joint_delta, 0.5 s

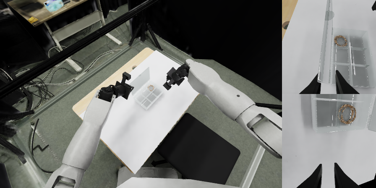R joints -39 -28 55 68 47 20 56, 672 -107 112, 22 29 -93, 58 73 36, 18. L joints 1 17 -13 -91 3 35 30, 598 134 142, 60 -51 -62, -59 -80 8, 21. Torso joints -170. Base. Camera 154 60 865, 48 1 -87, 3 -100 0

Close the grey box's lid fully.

R496469491507489514515502 L462499436443389470385510 B500500500
